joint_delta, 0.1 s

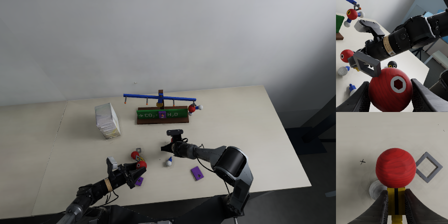R joints 46 106 -54 -39 29 78, 307 -77 58, 45 3 -89, 1 -100 -3, 19. L joints -11 58 -5 68 -57 -77, 161 93 214, 45 -87 -18, -68 -47 57, 45. Camera -87 -25 983, 56 -3 -83, -9 -100 -3

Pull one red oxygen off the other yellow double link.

R540537465358454564481 L500500500500500500455
